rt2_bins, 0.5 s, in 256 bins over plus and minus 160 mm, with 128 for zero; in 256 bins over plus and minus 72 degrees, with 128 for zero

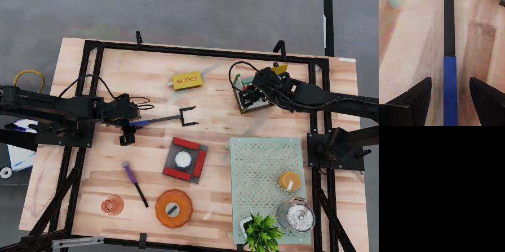R 197 -176 119, 56 32 -77, -51 86 0, 34. L 46 230 36, 14 -52 -84, -97 -26 1, 36. Camera -200 25 1005, 25 2 -97, 9 -100 1

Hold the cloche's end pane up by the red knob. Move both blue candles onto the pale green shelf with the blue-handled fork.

0 128 128 128 128 128 128 148 129 125 119 128 128 128 141
